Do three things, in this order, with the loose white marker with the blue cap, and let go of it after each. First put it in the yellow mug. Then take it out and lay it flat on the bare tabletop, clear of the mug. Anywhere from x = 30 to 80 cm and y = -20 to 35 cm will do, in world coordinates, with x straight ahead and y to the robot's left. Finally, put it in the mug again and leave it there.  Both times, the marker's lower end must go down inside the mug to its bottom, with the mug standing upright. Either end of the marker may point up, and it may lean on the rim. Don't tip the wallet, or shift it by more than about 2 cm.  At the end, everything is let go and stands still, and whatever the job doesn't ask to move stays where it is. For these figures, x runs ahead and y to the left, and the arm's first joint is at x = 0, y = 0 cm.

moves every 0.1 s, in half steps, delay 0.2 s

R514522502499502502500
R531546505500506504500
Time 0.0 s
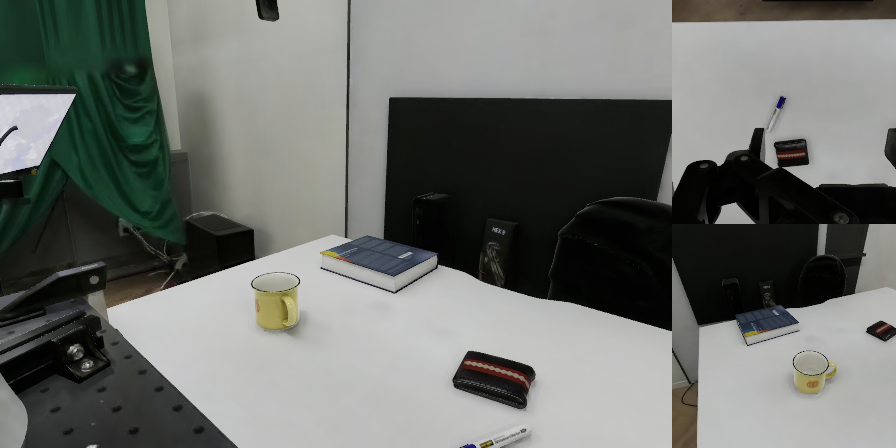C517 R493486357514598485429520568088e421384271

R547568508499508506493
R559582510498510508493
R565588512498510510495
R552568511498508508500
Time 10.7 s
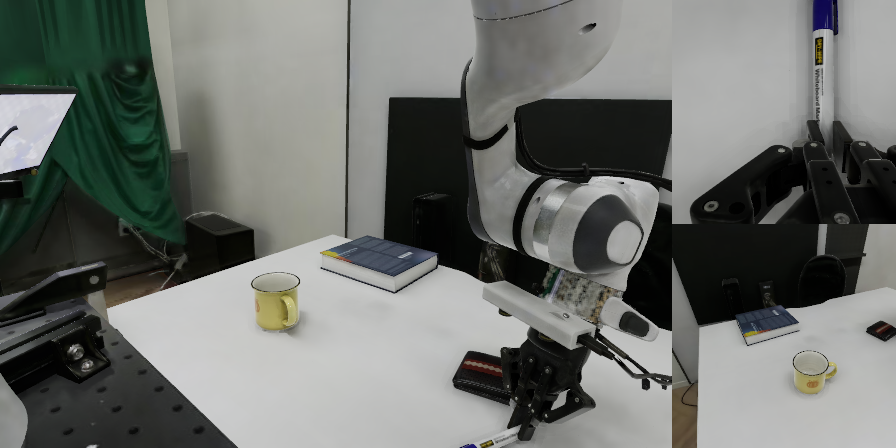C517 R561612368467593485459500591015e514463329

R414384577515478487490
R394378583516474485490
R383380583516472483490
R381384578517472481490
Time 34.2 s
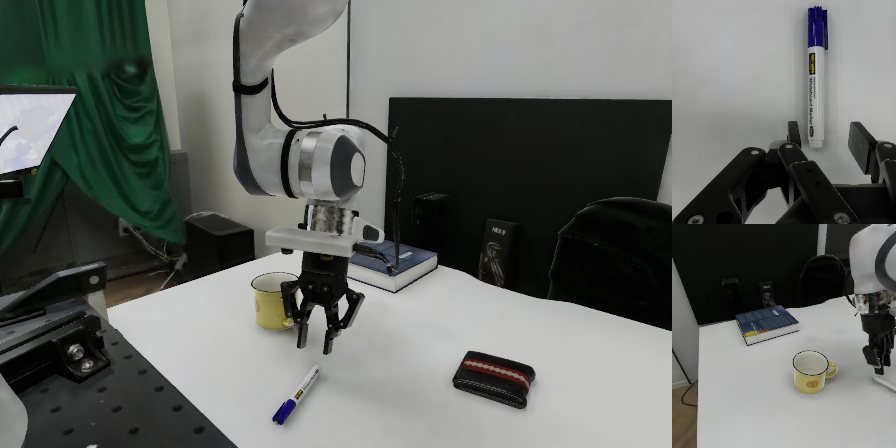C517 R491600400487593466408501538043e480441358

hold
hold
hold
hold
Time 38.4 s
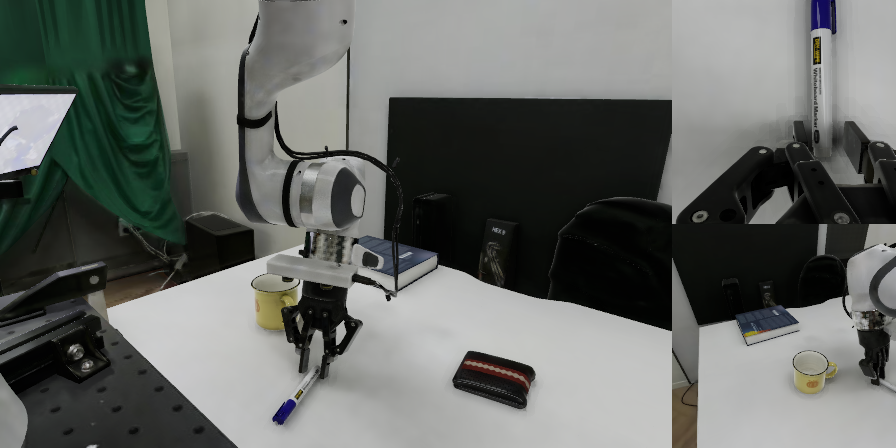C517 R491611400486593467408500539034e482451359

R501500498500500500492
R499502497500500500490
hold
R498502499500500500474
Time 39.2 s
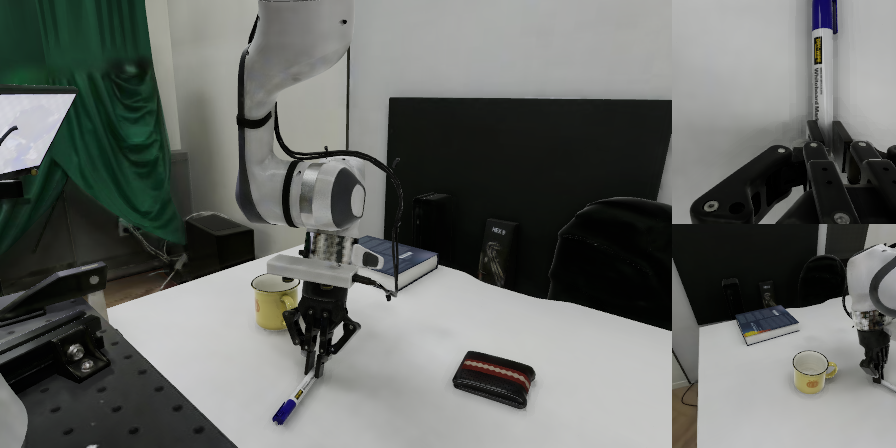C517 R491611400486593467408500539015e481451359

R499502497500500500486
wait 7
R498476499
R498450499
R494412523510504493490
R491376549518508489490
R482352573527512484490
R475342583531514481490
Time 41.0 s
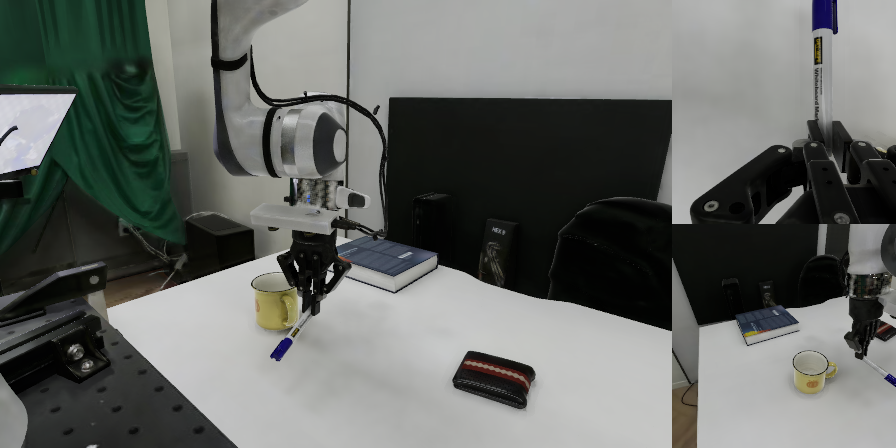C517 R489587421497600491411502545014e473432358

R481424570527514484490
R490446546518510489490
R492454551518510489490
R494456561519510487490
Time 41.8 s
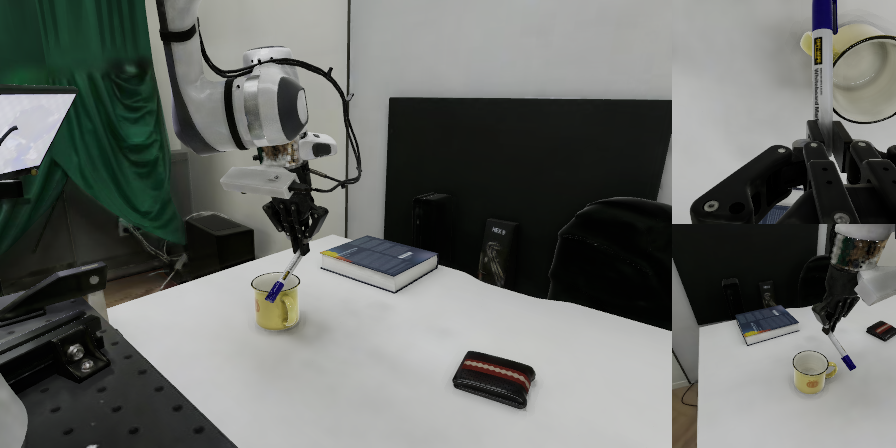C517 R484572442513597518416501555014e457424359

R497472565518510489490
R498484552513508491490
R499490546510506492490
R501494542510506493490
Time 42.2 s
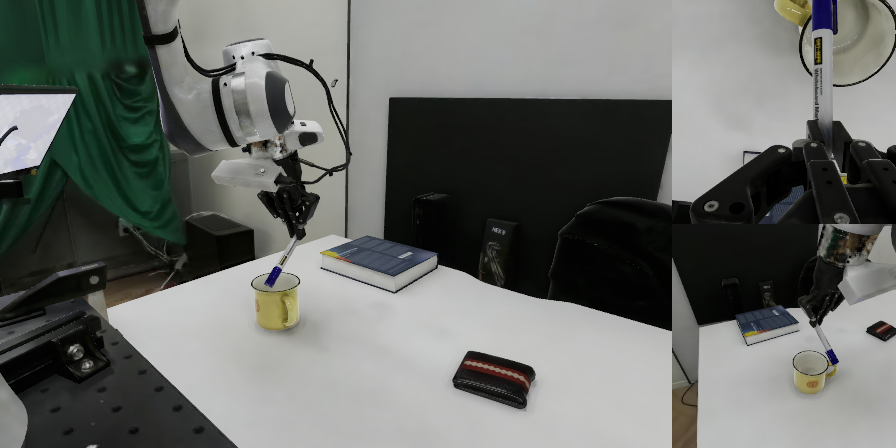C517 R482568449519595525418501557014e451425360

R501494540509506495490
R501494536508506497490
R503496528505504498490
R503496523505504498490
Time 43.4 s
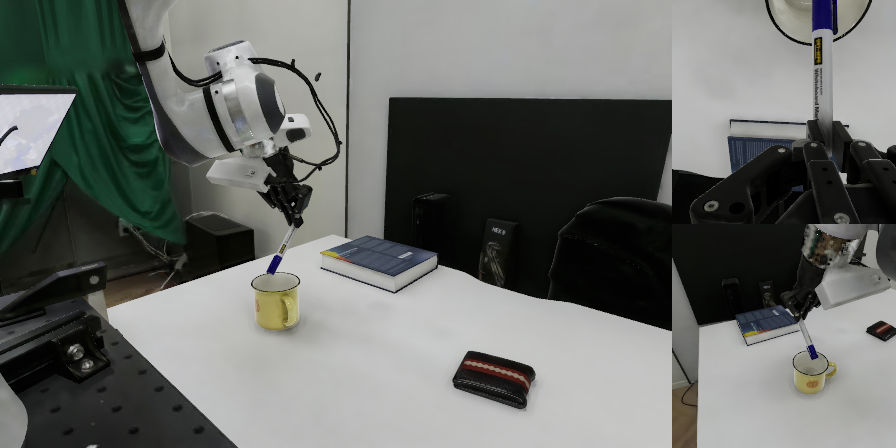C517 R481565459525591534420500559014e443429362

R503500508
R500502504
hold
hold
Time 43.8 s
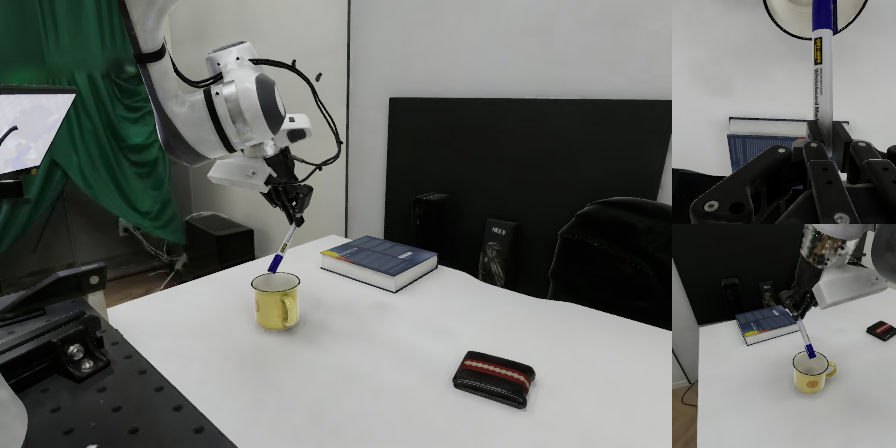C517 R481565460525590535420499561014e442430363

hold
hold
hold
hold
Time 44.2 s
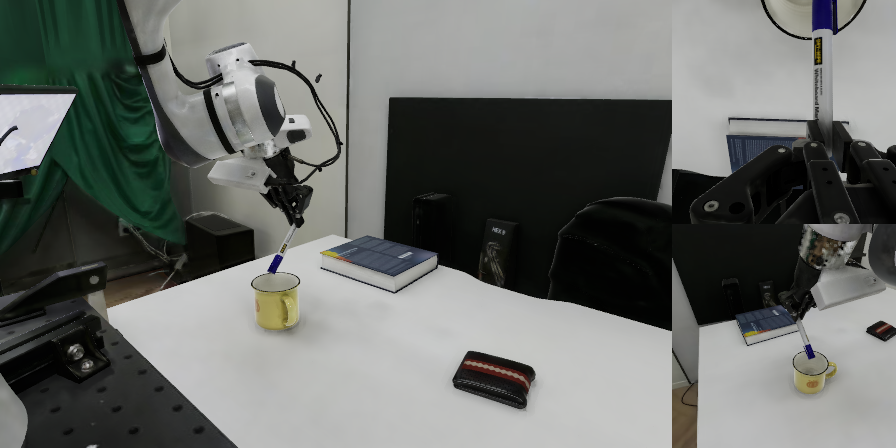C517 R481566460525590534421499561014e442430363

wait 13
R498520495501500498490
R496542494504500495490
R493564490507500494490
R492580490510500493490
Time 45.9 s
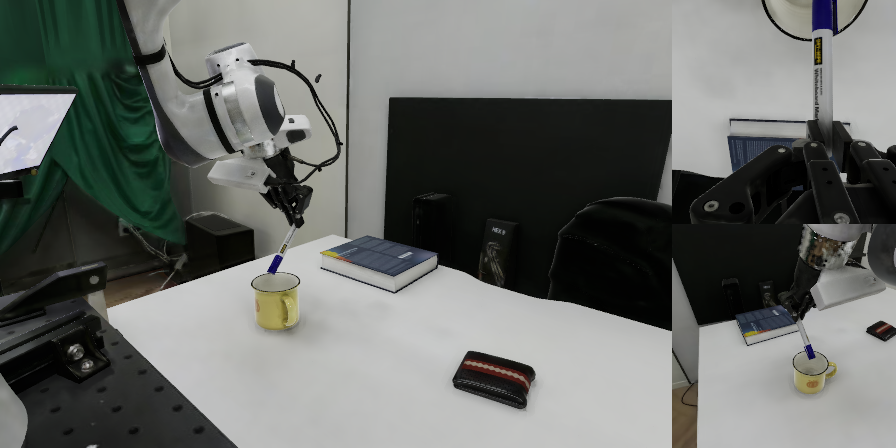C517 R481567460526591533421500561014e441432363

R494568495509498495490
R496564498509498495490
R499552506509498495490
R500544509509498495490
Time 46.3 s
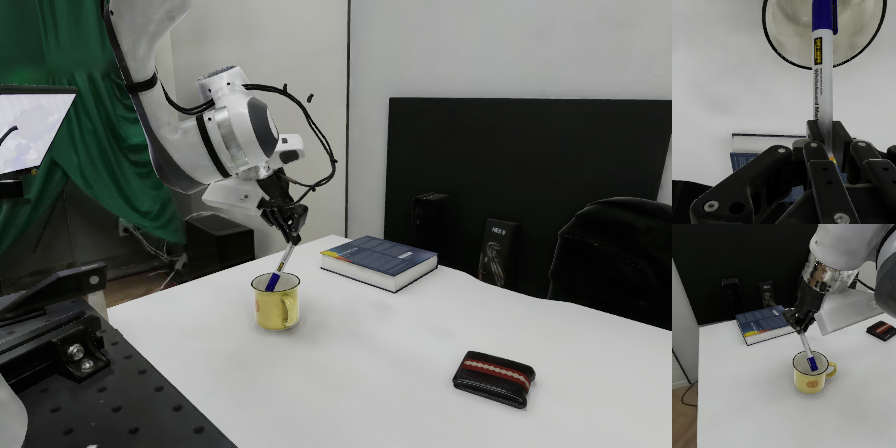C517 R479576457528590534421501562014e437437365

R498540508508498497490
R497538507507498499490
R497534507507498499490
R499532506507498499490
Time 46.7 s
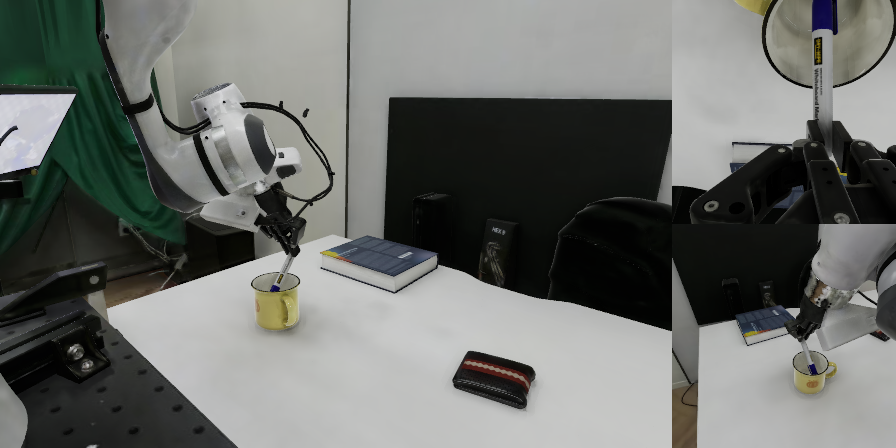C517 R479581456530589535422502562014e435442366

R499530506507496499490
R498528505507496499490
R498528505506498501490
R498526505
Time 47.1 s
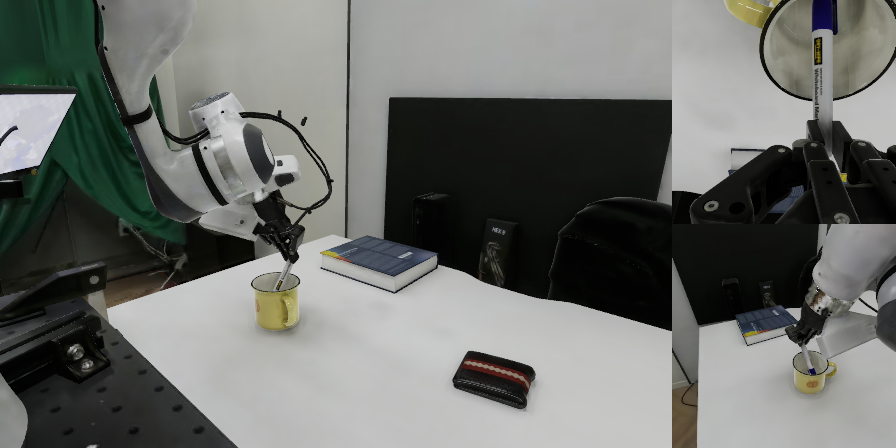C517 R478584456530588536422501562014e434445367

R499522506
R499518506504498500490
R498514508504496500490
R498512508504496500490
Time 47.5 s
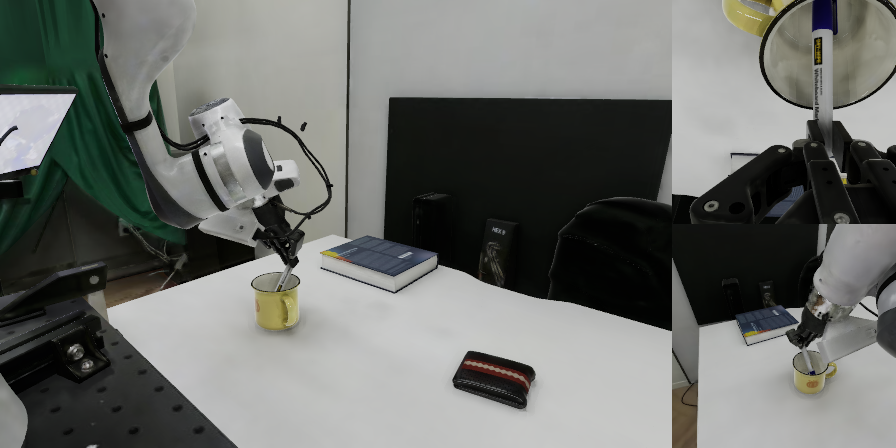C517 R478585455530588536422501562014e434446367

R499512506504498500490
R499512506
R500512504
R500510504
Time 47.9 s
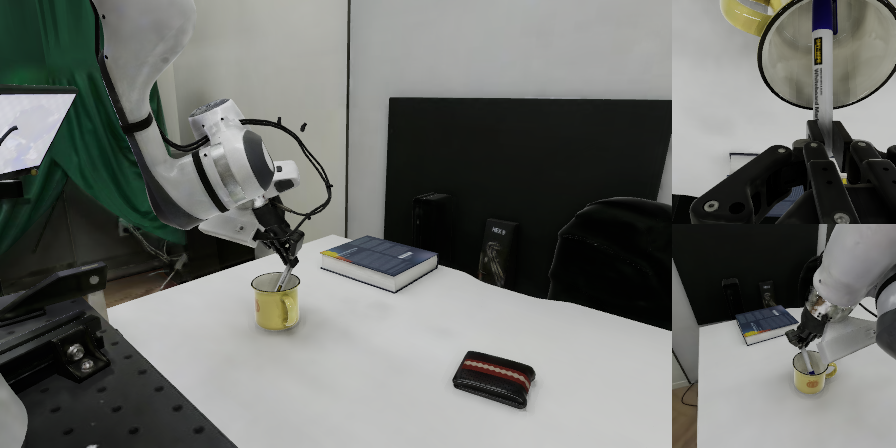C517 R478586456530588536422501562014e434447367

R501506503
hold
hold
R500496500
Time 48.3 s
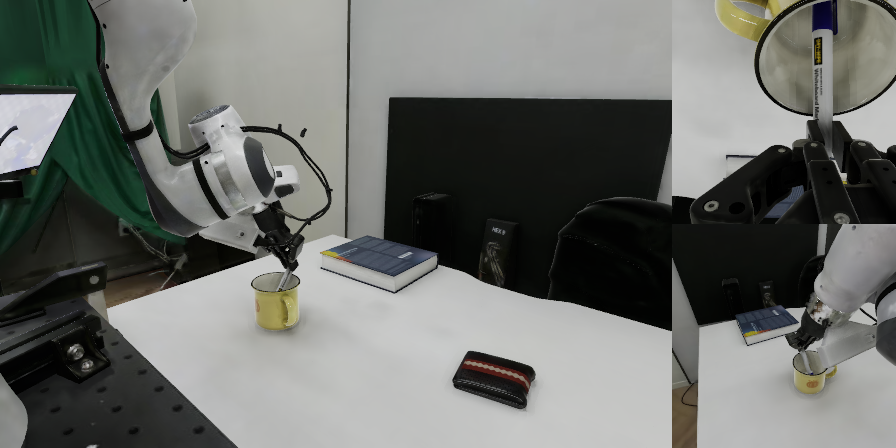C517 R478587456530588538421500561014e434449367

hold
hold
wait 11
R499498497500500500528
R499496497500500500528
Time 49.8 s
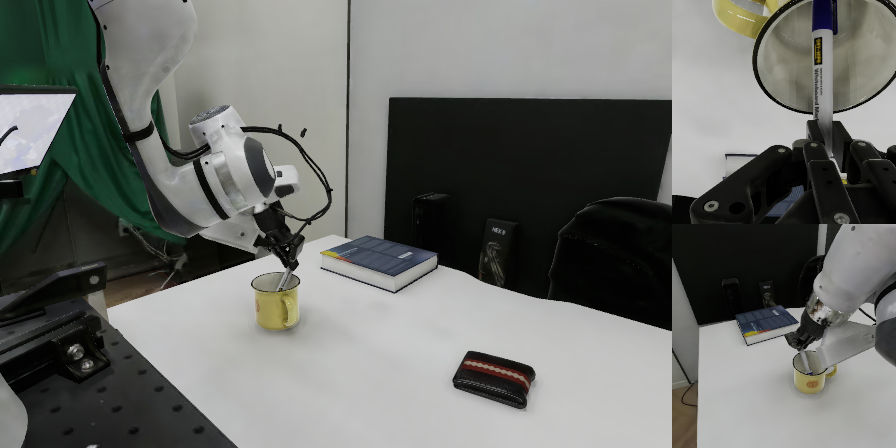C517 R478587457530588538421500561014e433449367

R499496497500500500527
R499496497500500500517
R494474489500500500511
R487454481
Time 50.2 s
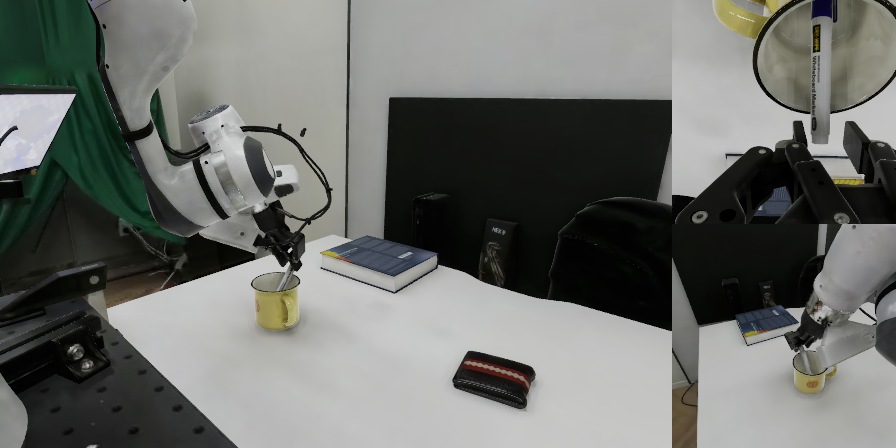C517 R478587456530588538421500561039e433448367

R483424479500500500524
R482404476500500500522
R486408478500500500531
R488418477497498501520
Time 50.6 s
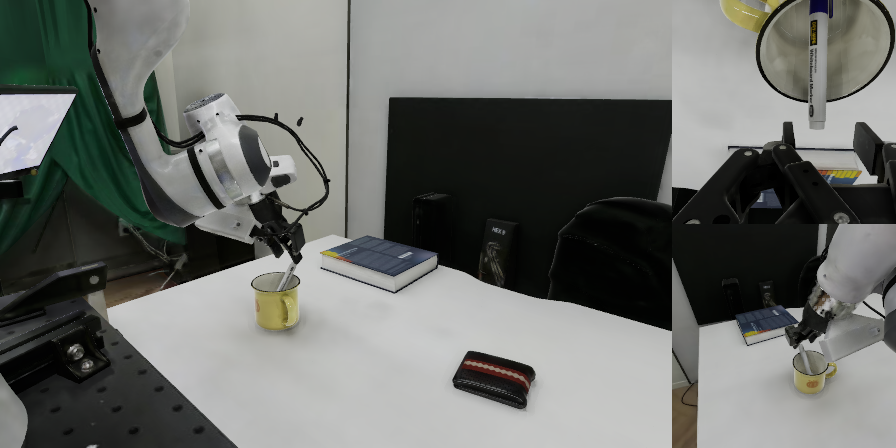C517 R476579455530587539421500562060e431442365

R492442479497498501517
R495458482496498500507
R500474487495496498509
R500482491495496498500
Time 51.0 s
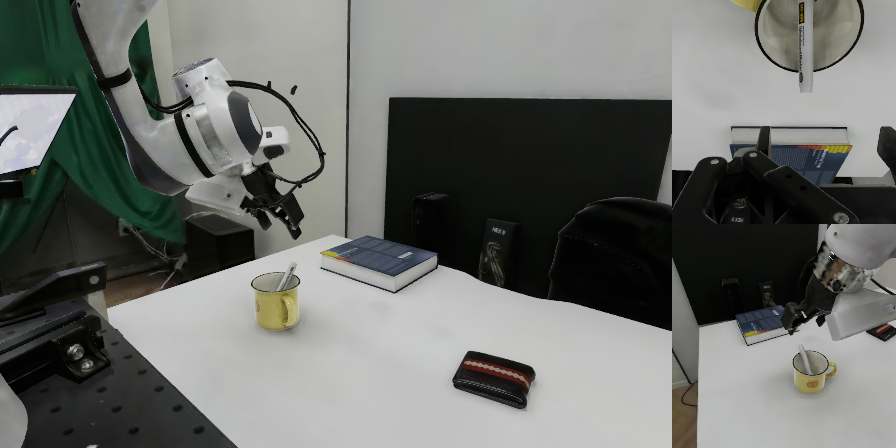C517 R475568453530587540422498563087e429432362

R501492494495494498500
R502496496495494498500
R503498499495494498500
R502500501495494498500
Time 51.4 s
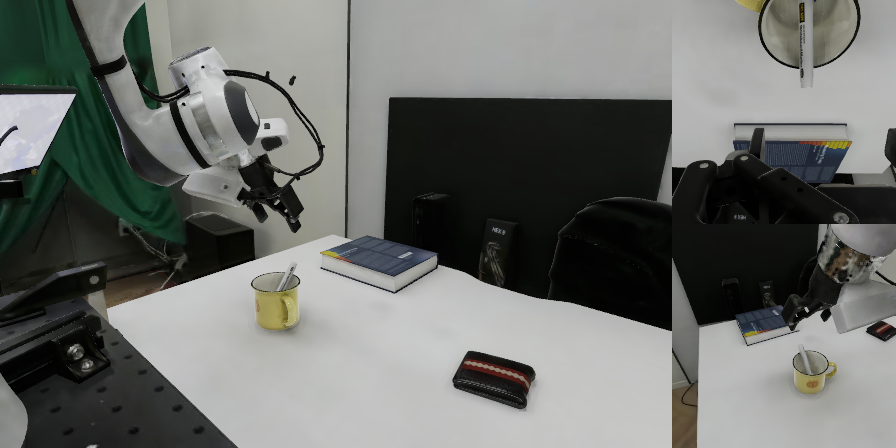C517 R474566452530587539422498563089e429429361

R502500501496494498500
R501500503496496498500
hold
hold
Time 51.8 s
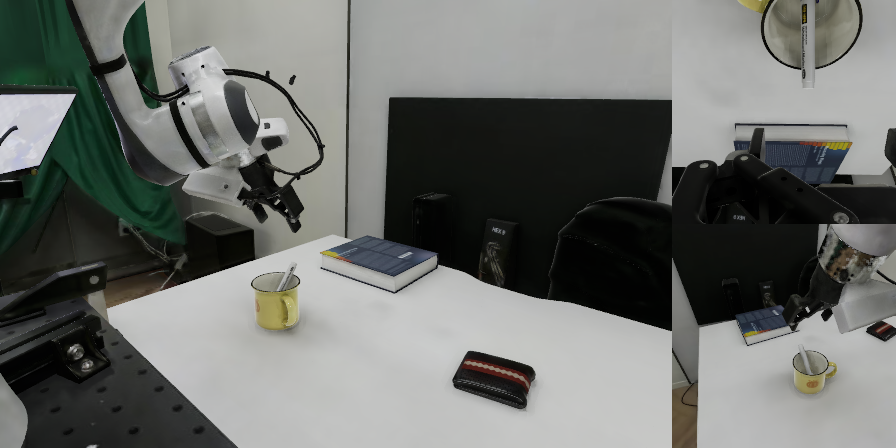C517 R475566452530587539422499562089e429429361

R500500504
R500500504
R500502504
R500502504
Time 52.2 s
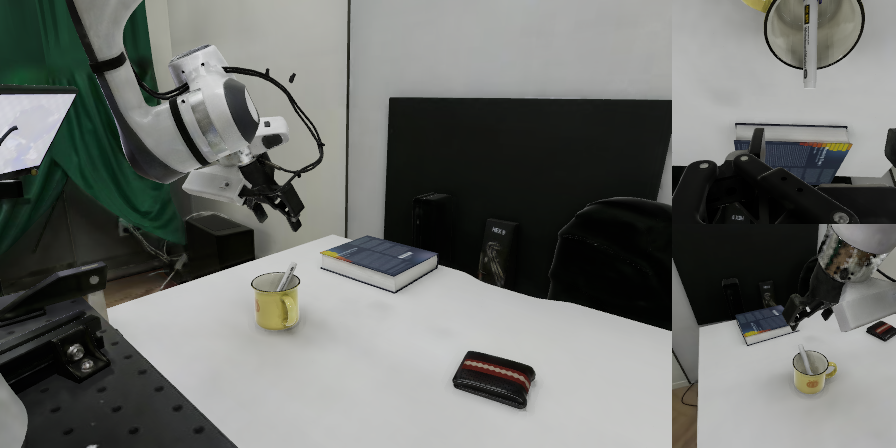C517 R475566451530587538421500562089e429429361

R500502504
R503502503
R501502503
hold
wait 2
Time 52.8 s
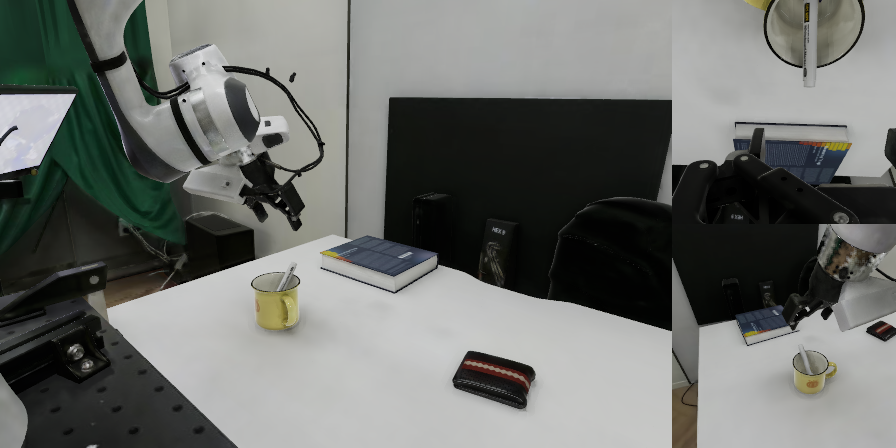C517 R475565452530587538421500561089e429429361

hold
hold
hold
hold
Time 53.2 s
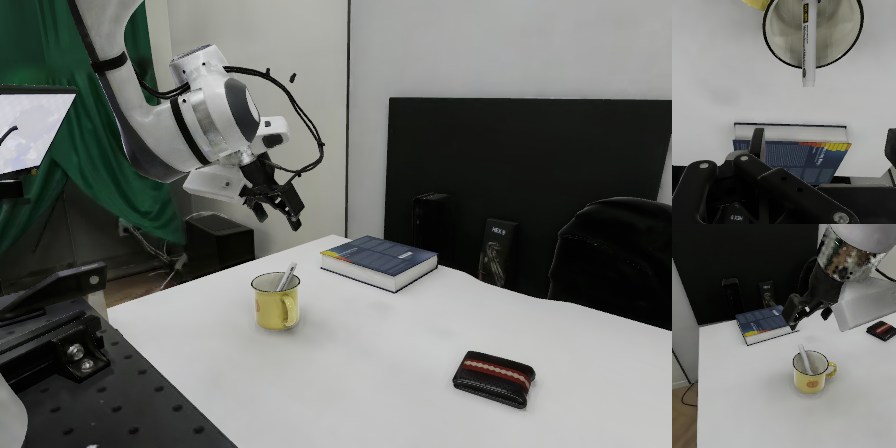C517 R475566452530588538421500561089e430429361

hold
hold
hold
hold
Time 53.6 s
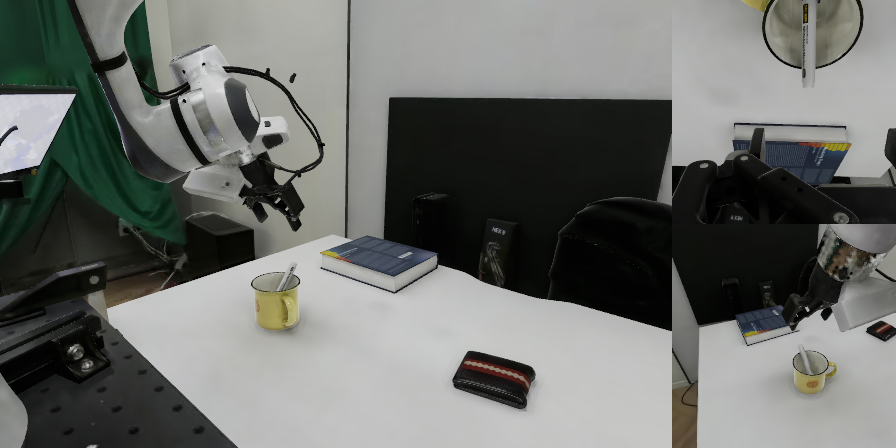C517 R475566452530588538421500561089e430429361

done
